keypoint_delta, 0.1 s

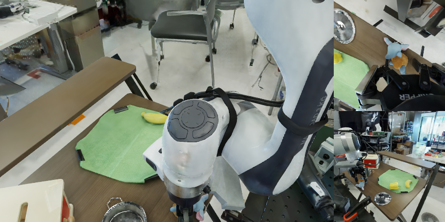R 37 594 352, 1 98 18, 2 18 -98, 69. Camera 620, 0 64 77, 100 0 0

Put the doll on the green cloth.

R500499501497499506498501497
